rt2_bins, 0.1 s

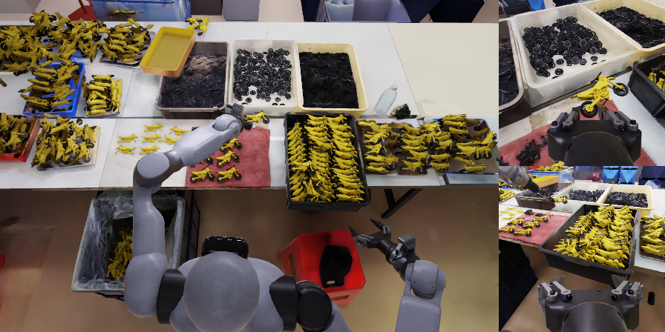R 300 -451 206, 74 32 -59, 39 -92 -1, 90. L 805 -15 132, 65 -27 -71, -39 -92 0, 33. Camera -85 -47 1274, 49 1 -87, 5 -100 1

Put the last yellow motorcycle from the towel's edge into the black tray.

0 128 128 128 128 128 128 0 126 123 128 128 128 126 205
